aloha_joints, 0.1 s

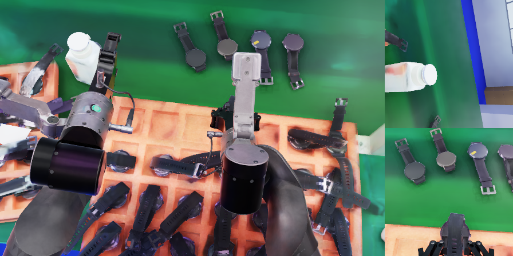R joints 9 7 -38 -104 51 46 -61, 466 -52 68, 71 1 -70, 1 -100 0, 19. L joints 1 13 19 -119 -85 -17 56, 501 169 177, 89 3 -45, 45 -17 88, 65. Camera 155 7 769, 36 2 -93, 8 -100 0
[0.012, 0.231, 0.338, -2.077, -1.483, -0.299, 0.973, 0.91, 0.155, 0.114, -0.667, -1.808, 0.882, 0.795, -1.073, 0.27]

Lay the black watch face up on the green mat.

[0.012, 0.231, 0.338, -2.077, -1.483, -0.299, 0.973, 0.90, 0.174, 0.130, -0.684, -1.775, 0.852, 0.745, -1.032, 0.00]
